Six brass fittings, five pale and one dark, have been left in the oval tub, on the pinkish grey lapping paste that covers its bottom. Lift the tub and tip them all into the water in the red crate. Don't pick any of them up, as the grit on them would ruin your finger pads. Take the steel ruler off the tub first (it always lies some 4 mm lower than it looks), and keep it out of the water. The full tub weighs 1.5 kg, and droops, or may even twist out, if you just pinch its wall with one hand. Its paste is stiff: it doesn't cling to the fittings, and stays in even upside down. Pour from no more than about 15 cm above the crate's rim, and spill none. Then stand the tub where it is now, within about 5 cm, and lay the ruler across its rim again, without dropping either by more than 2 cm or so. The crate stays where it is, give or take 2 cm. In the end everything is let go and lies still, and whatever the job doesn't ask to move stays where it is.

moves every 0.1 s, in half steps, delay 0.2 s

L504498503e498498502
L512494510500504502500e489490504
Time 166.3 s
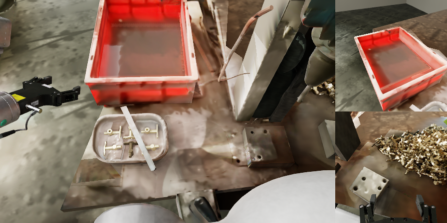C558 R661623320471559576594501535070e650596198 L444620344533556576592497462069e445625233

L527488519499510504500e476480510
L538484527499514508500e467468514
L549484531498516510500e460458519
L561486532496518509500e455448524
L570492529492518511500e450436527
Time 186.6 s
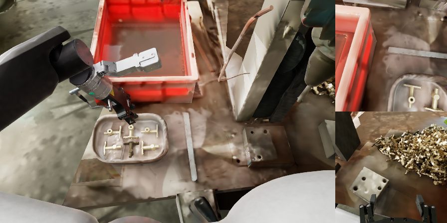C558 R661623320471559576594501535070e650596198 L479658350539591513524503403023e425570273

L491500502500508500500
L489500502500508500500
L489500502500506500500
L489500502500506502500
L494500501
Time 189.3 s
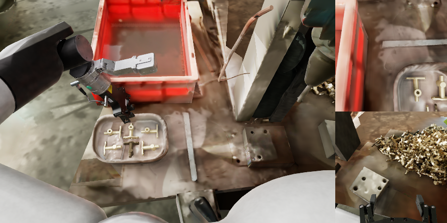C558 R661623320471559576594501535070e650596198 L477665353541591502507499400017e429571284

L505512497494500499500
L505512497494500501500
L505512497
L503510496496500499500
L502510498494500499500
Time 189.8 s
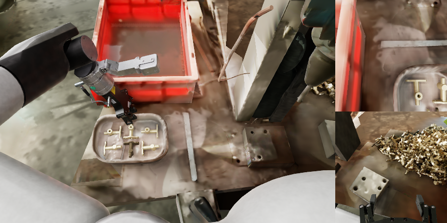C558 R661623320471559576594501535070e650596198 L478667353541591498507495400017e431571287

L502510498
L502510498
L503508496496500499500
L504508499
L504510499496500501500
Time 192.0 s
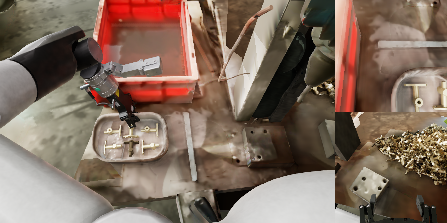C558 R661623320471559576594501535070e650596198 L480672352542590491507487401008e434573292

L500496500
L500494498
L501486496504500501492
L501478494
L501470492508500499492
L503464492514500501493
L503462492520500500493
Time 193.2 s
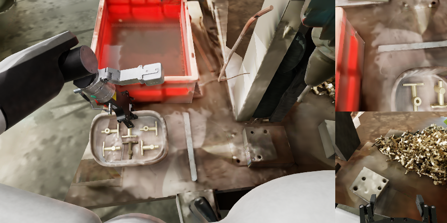C558 R661623320471559576594501535070e650596198 L479662349539591513507511401007e426571274

L506464491533500500494
L506464491533498498494
L506466489533498498494
L506468489533500500494
L506470487533500500494
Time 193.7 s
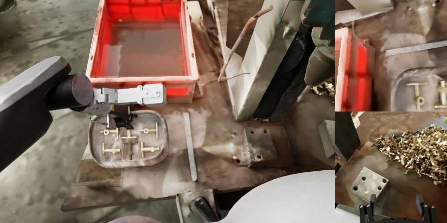C558 R661623320471559576594501535070e650596198 L480655347537585538506539408007e422577254

L505472487531500500494
L505480485522500500494
L504486489518500499494
L505492495511500498494
L505496497
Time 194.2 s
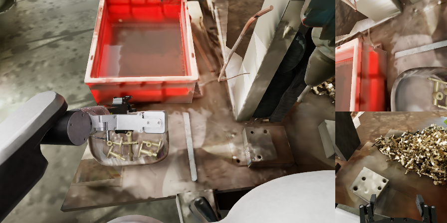C558 R661623320471559576594501535070e650596198 L480649344536573558505561421006e424582237

L504498499
L504498499
L504498499
L504498499
L504498499
L504498499
L504498499
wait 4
L502492502
L503484505500502500494
L506460513502506500494
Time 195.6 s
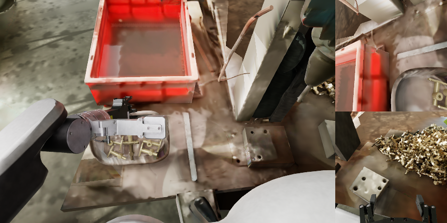C558 R661623320471559576594501535070e650596198 L481648343537571560506563422006e425583234

L507438526506508501494
L509414540510508502494
L508406544510510502494
L508404556510510502494
L504404566510508502494
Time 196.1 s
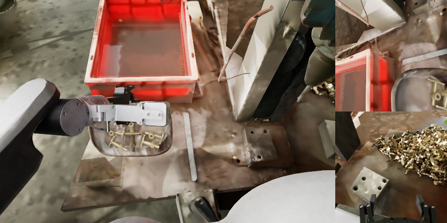C558 R661623320471559576594501535070e650596198 L483638346541571557502562422006e424583238

L500410575508504503494
L499414581508504503494
L498422587508502501494
L495428593508500501494
L495446570508500501494
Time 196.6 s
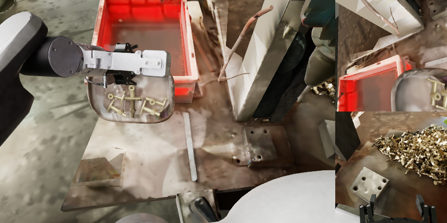C558 R661623320471559576594501535070e650596198 L485619361544570556497564423006e422577252

L496460546508500501494
L498470534
L495468536
L497464536
L497464536
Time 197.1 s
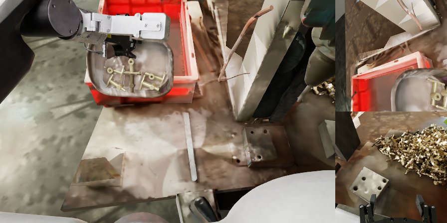C558 R661623320471559576594501535070e650596198 L484612373544569557496565424006e423570264

L496466532
L496466532
L498466534
L497464536506500499494
L498464534506500499494
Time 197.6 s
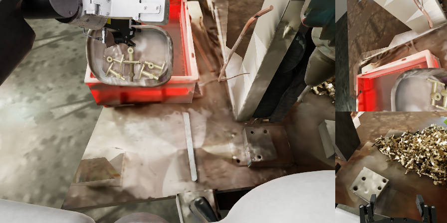C558 R661623320471559576594501535070e650596198 L484609379544569557496565424006e425567269

L496466534
L498470530
L498470530
L498468532
L498466534
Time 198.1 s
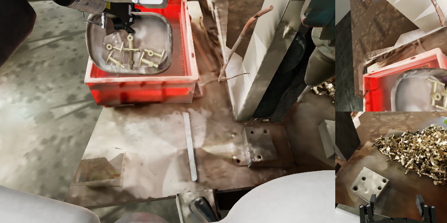C558 R661623320471559576594501535070e650596198 L484605386544569558496566425006e426565274

L498466534506498499494
L500472522
L500472524508498499494
L498470532511500498494
L497468538513500498494
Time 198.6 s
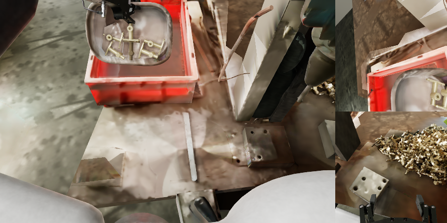C558 R661623320471559576594501535070e650596198 L484602391544568558496566425006e428563279

L497474538516498499494
L499478536521498498494
L499480528517498497494
L498484524518500499494
L497486528525500498494
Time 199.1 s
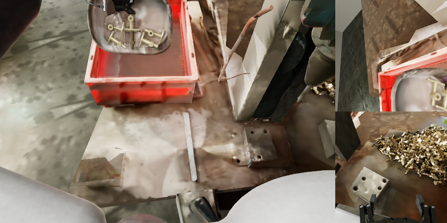C558 R661623320471559576594501535070e650596198 L484600398544562565496574432006e429563281

L495488526525498496494
L495490515513498498494
L495488515514498499494
L496484522523498498494
L496488522523498498495
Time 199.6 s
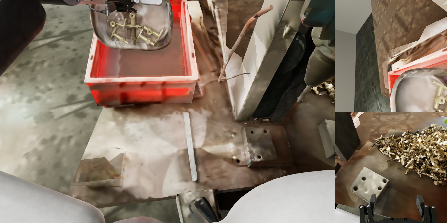C558 R661623320471559576594501535070e650596198 L484602402545552573497582443006e428565280

L497490518518500499495
L497486516521500498495
L495484515525498496494
L493486515523498498495
L496488511518498499494
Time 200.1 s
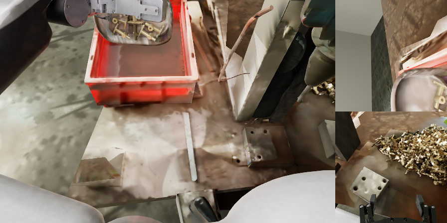C558 R661623320471559576594501535070e650596198 L484603405545539580497590457006e428568279

L498484512521498498494
L496482511527500497494
L494484511527500499494
L494488511527498499494
L494486511529498497494
